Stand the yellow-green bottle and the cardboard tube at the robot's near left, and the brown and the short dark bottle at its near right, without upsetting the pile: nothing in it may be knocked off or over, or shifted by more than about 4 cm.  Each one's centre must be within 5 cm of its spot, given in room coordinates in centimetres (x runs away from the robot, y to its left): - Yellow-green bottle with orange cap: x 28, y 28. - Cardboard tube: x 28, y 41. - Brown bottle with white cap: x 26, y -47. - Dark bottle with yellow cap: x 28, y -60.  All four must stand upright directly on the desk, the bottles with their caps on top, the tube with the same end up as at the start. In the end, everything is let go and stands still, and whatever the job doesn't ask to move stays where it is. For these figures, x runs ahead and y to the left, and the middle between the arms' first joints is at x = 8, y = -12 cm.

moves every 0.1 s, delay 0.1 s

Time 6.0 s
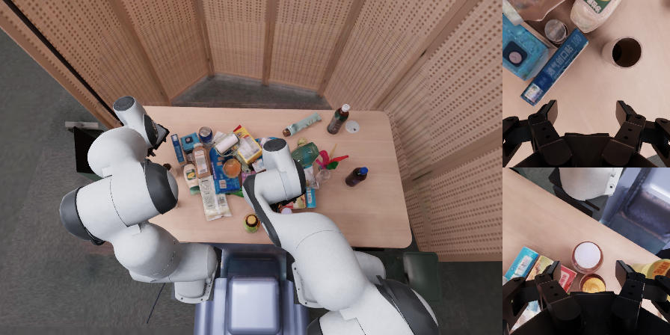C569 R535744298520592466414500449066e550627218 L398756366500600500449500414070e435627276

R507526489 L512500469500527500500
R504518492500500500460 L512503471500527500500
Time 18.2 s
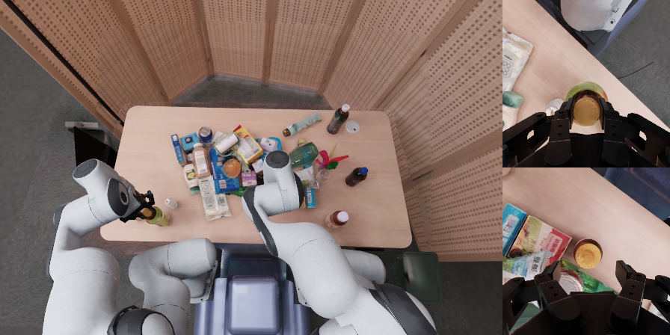C569 R526751307508599489416500446067e550628215 L401742292517597482426500432029e442633205

L500509500
L500507501
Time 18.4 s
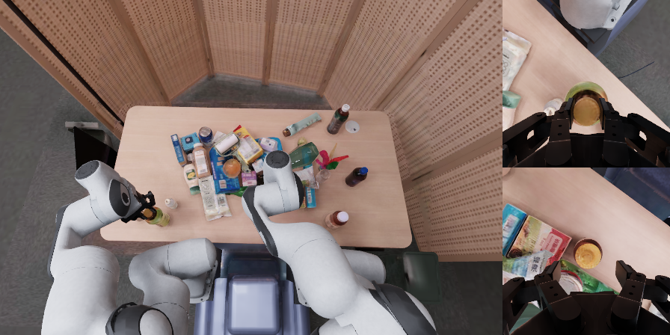C569 R526751307508599489416500446067e550628215 L401745291516597482426500432029e442632206

Re495502498 L500503501
Re495502498 Le496501498
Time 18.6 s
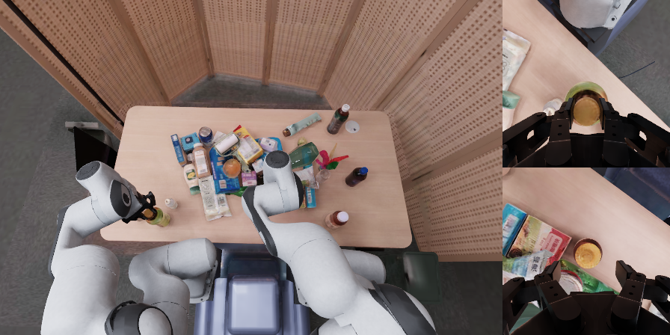C569 R526751307508599489416500446067e550628215 L401745291516597482426500432029e441632207

Le496501498
hold
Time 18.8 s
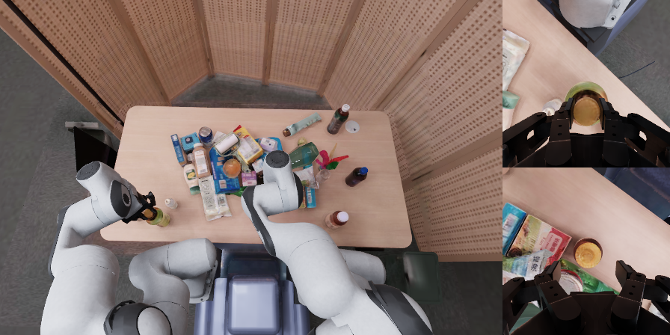C569 R526751307508599489416500446067e549628215 L401746291516597482426500432029e441632207

L501499502
hold
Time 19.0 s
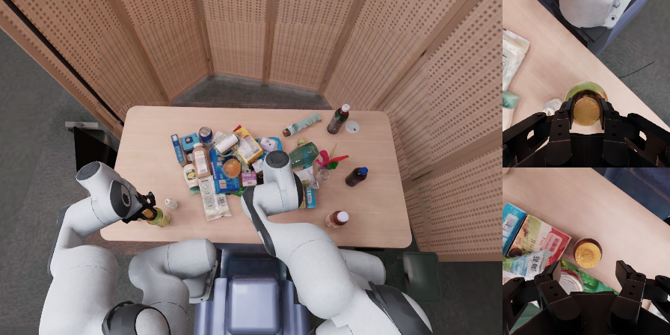C569 R526751307508599489416500446067e549628215 L401746291516597482426500432029e441632207

hold
hold
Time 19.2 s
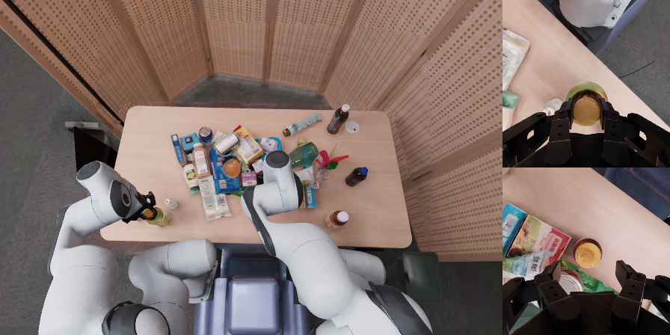C569 R526751307508599489416500446067e549628215 L401746292516597482426500432029e440632207

hold
hold
R501511498 L501500500500500500528
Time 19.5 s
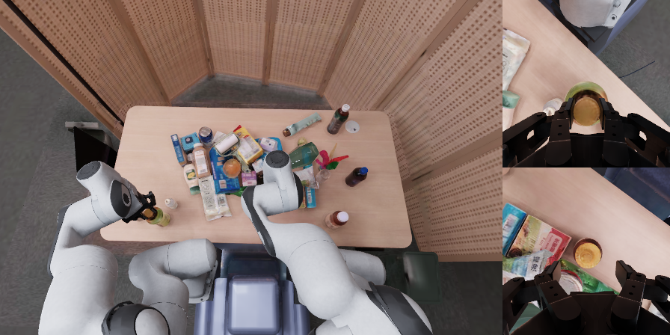C569 R526751307508599489416500446067e549628215 L401746292516597482426500432029e440632207

R501522497 L500500500500500500528
R502531497 L500491500500500500528
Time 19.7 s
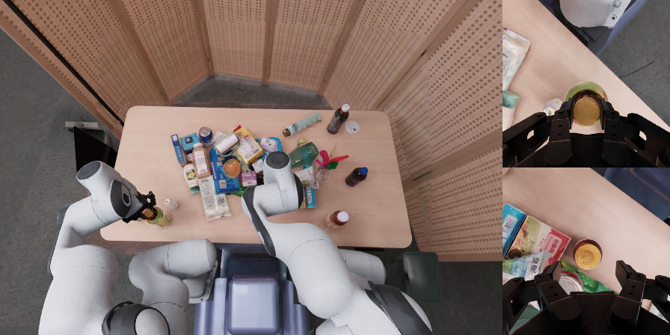C569 R526754306508599488416500446067e549628216 L401746292516597482426500432033e440632206

R501530498 L501483499500500500520
R501521499500500501460 L498469503500500500512
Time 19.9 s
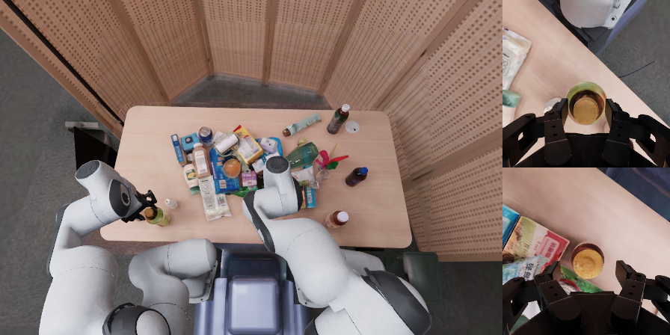C569 R527760305508599488416500446067e549626222 L401743292516597482426500432050e441633205

R500514499500499500460 L494461506
R500506501500499500460 L492467507
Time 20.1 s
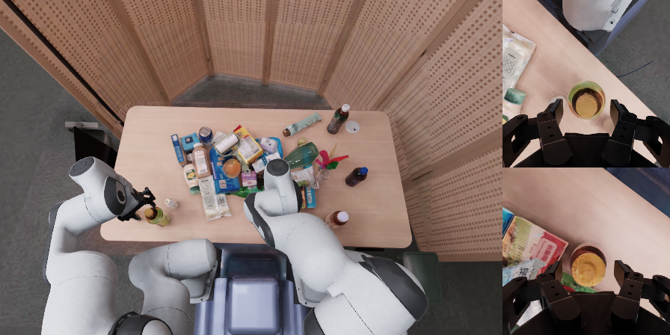C569 R527764305507599488416500446058e548625226 L401736293516597483426500432057e442635203

R499503501500500500460 L494480506
R499501501500500500460 L497496503
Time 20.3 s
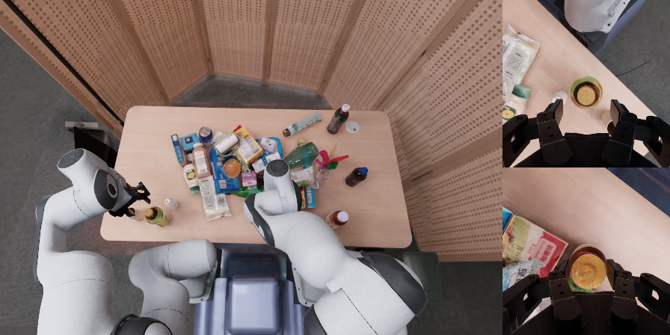C569 R527765305507599488416500445042e548625227 L399729294516597483426500432057e442635202

R499501500500500500462 L499501501
R499494500500500500462 L500503500
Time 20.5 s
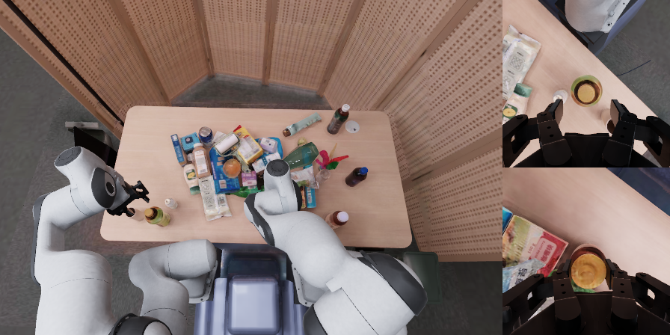C569 R527765305507599488416500445038e548625227 L399728295516597482426500432057e441635203

R499488500500500500462 L500503500
R499476500 L499503500
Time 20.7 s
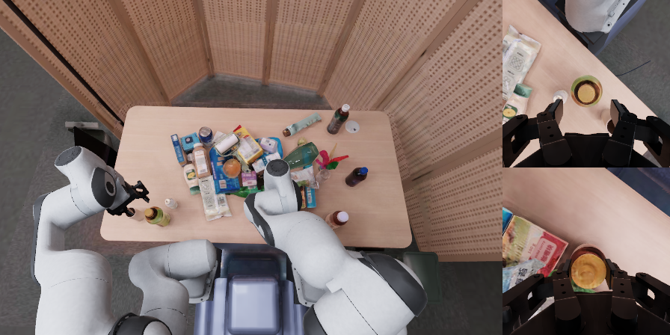C569 R527764305508599488416500445038e548625226 L399728295516597482426500432057e441634203

R499470500 L499503500
R500475500e499511469 L499502500
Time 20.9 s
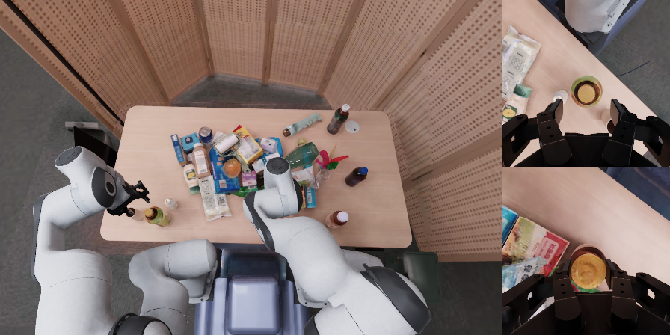C569 R527759305508599488416500445038e548627220 L399728295516597482426500432057e441634203

R500483500e498508480 Le496501498
R500493500 Le496502498
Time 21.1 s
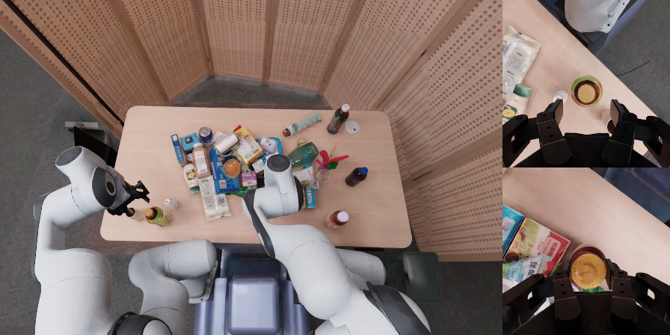C569 R527754305508599488416500445038e548629215 L399728295516597482426500432057e441634203

R499497501
hold
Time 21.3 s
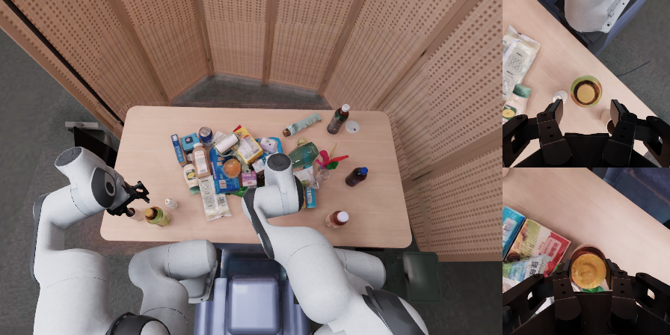C569 R527753305508599488416500445038e548629213 L398728295516597482426500432057e440634203

hold
hold
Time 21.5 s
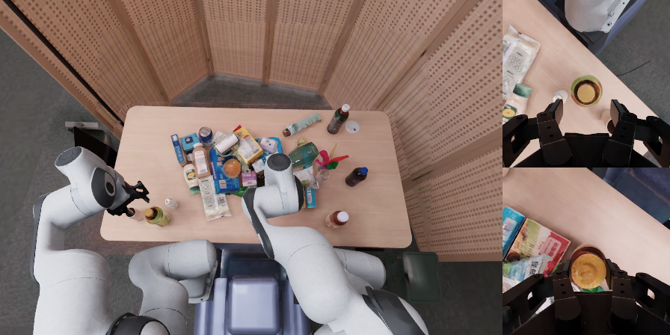C569 R527753305508599488416500445038e548629213 L398728295516597482426500432057e440634203

hold
R503487500500505500490
R507475500500509500490
R531473501501515500490
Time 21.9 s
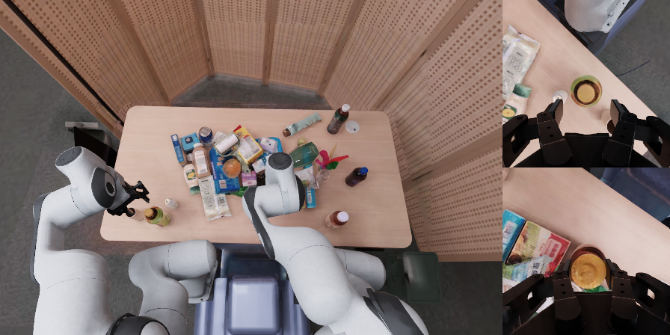C569 R528750305507599488414499450038e548631211 L398728295516597482426500432057e440635203

R552481501500519499490
R566494506499521500490
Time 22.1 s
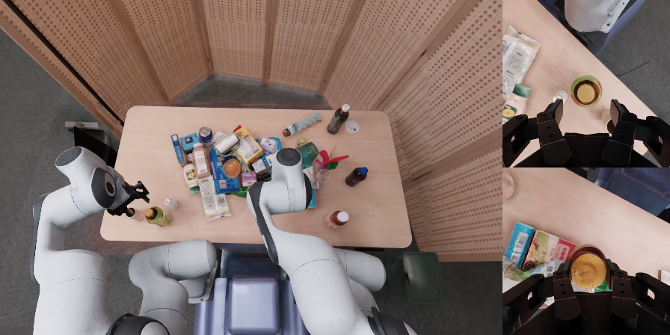C569 R535744305505599488408500462038e547634205 L398728295516597482426500432057e440635203

R563498512500521500490
R561500516500521500490
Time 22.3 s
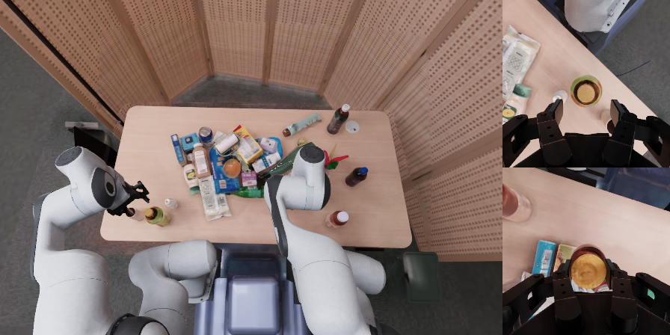C569 R549743306503599486403500477038e544635204 L398728295516597482426500432057e440635203

R562500516500521500490
R562500516500521500490
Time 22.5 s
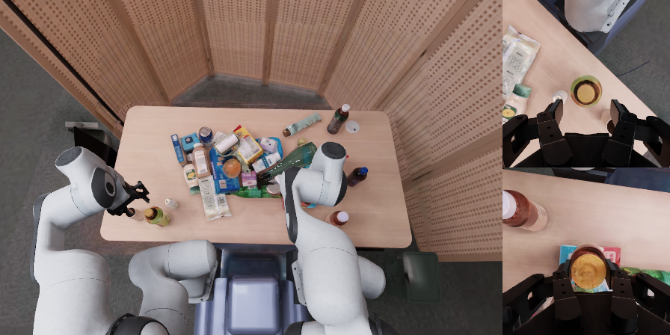C569 R562744309500599486400500494038e540633210 L398728295516597482426500432057e440635203

R563499514500520499490
R562500508500520499490
